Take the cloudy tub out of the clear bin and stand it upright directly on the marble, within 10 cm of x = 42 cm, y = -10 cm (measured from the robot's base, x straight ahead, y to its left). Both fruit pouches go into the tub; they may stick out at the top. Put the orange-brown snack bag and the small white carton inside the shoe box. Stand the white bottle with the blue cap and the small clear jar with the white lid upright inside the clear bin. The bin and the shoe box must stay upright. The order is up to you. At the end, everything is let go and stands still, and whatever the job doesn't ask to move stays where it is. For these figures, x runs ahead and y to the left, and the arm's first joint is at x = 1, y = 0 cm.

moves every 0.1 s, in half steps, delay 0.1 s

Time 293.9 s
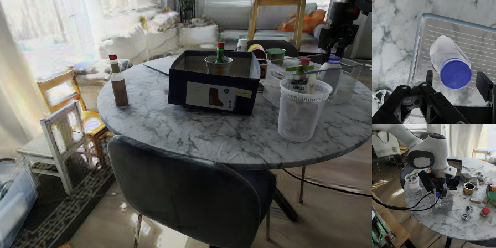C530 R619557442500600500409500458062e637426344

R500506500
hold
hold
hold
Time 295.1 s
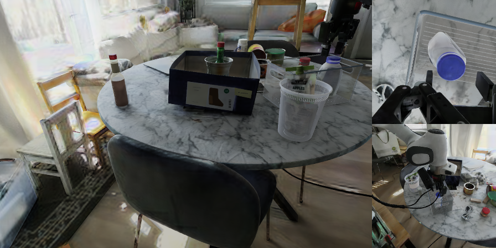C530 R617551441498600501409499459062e639425341

R487466393490534494500
R488482387490534494500
R486488387492536494500
R473488391492536492500
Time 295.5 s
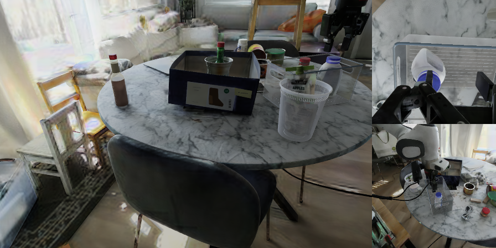C530 R613547429497600498403497474062e642421331

R463484394492538492500
R459484402492536492500
R450486411492536492495
R446488419492536492495
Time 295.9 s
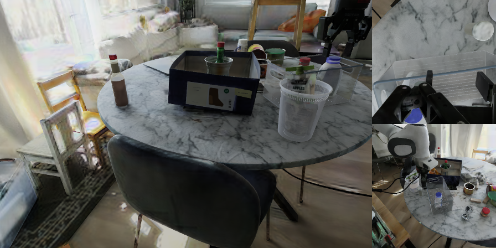C530 R606547416497600496400496491061e644420324

R442490427492536494500
R445506435492534494500
R453520444492532496500
R462528452494526496500
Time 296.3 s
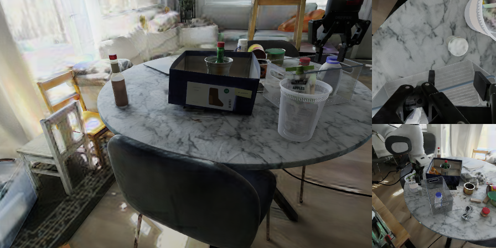C530 R596548408497600494400498507057e643419321

R476524469496520496500
R483528483498514496500
R488530491498510498500
R492532496498508498500
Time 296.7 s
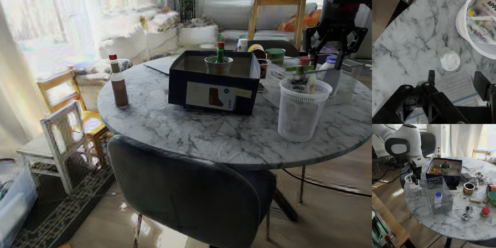C530 R592552403498600492401499514057e642420321

R492532496498506498500
R492524496
R492522498
R492520498
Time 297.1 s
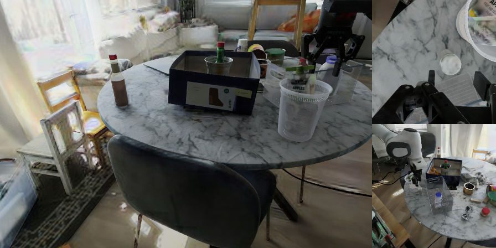C530 R592556402498600491401499515057e640420324

R494518498
R494518496
R494516496
R494512496
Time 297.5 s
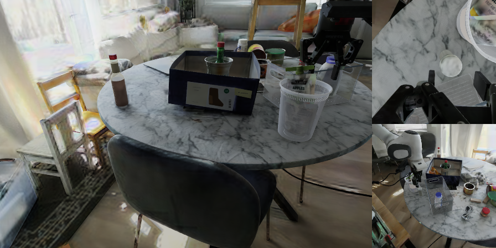C530 R592558402498600491401499515057e639420325

R494508498
R494504498
R494502498
R494502498
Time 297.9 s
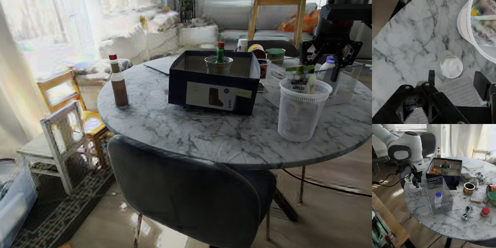C530 R592559402498600491401499516057e639421326

R494502498
R494502498
hold
hold
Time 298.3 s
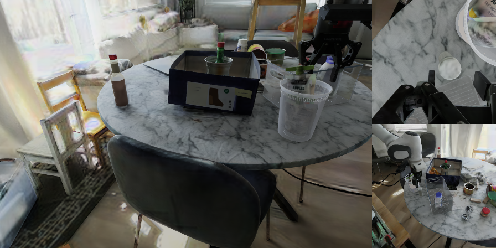C530 R591559402498600491401500517057e639421326

R502500504
R504500504
R504498504
R502498504
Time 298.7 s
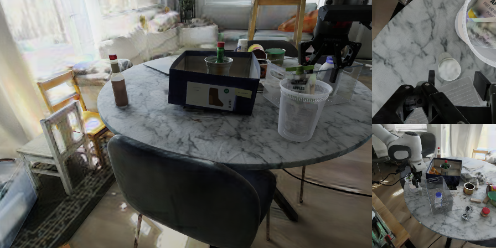C530 R591559402498600491402500518057e639421326

hold
hold
hold
hold
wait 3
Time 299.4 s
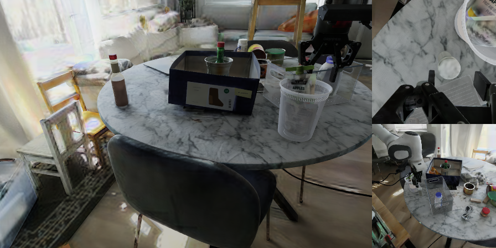C530 R591559402498600491402500518057e638421327

R502526498
R502550498
R502564498
R502570498
R502558496
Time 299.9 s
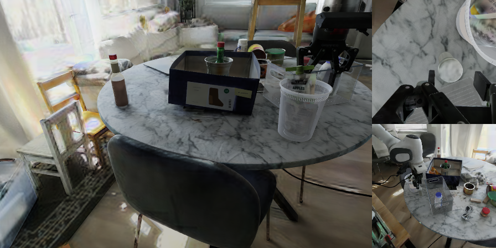C530 R591564402499600491402500518057e636422330

R502544494
R500528496
R500518496
R498508496502498502460
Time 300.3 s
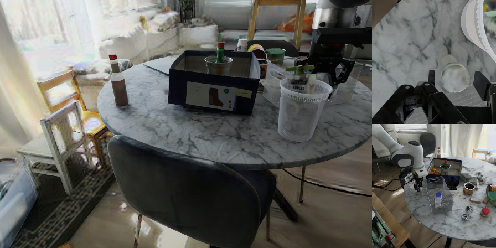C530 R591571402500600491402501518057e633423335

R498504496502498502460
R498502496502498502460
R500500496502498502460
R500500496502498502463
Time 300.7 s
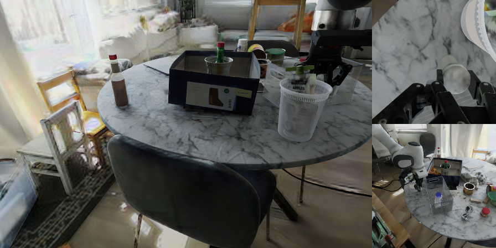C530 R591572402500600491402501518037e633424336

R500500496502498502463
R502502494500498502463
R502500494
R502500492
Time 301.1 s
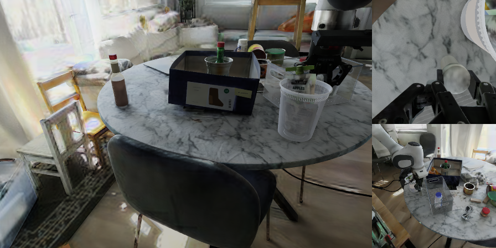C530 R591572403499600491401501517037e633424336

R502500492
R502500492
R502464494
R502428494
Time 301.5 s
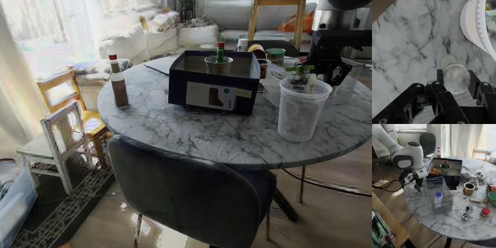C530 R591572402499600492401500517037e633423335

R502392494
R502362496
R504348496
R506344498
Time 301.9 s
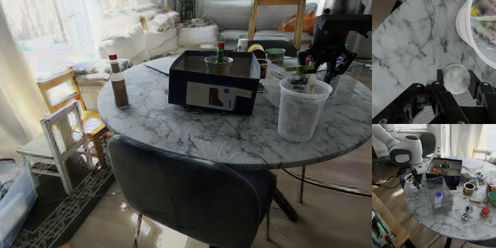C530 R590561402497600491401499516037e637421328

R508384500
R510426503
R512462503498504494490
R512482505498504492490
